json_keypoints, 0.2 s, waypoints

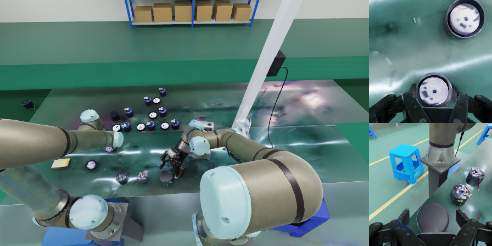R 204 36 103, -51 49 -71, 70 72 0, 87. L 396 424 12, -1 0 -100, 17 98 0, 67. Camera -120 -63 926, 63 2 -77, 4 -100 1
{"right": {"points": [265.5, -22.5, 187.9, 167.2, -2.3, 103.2, 241.6, 74.6, 102.7]}, "left": {"points": [396.7, 423.8, 132.4, 403.4, 466.9, 12.5, 388.4, 381.5, 12.3]}}

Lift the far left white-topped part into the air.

{"right": {"points": [265.8, -22.7, 198.0, 167.6, -2.6, 112.9, 242.4, 74.7, 112.8]}, "left": {"points": [397.5, 424.3, 137.5, 403.0, 458.2, 17.6, 390.8, 391.1, 17.4]}}
